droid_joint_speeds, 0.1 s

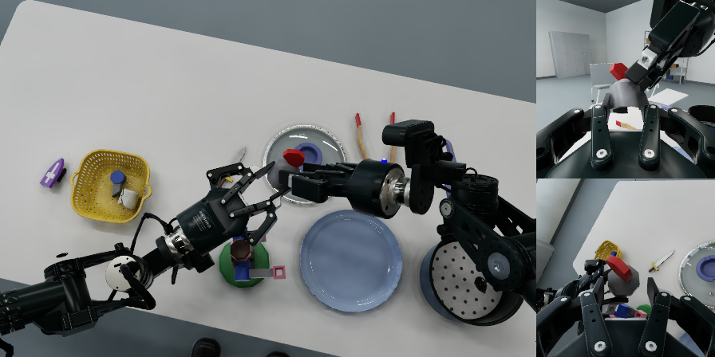R joints 87 -30 -16 72 -51 26 24, 432 -28 249, 18 80 -57, 50 -57 -65, 57. L joints -31 17 -18 -81 -46 -29 -11, 422 -1 234, 69 -72 10, -72 -69 0, 41. Camera 205 -28 992, 27 5 -96, 19 -98 0

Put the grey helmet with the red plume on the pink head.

[-0.05, 0.14, 0.01, -0.10, 0.00, -0.04, -0.01, 0.34, 0.00, 0.00, 0.00, 0.00, 0.00, 0.00, 0.00, 1.00]
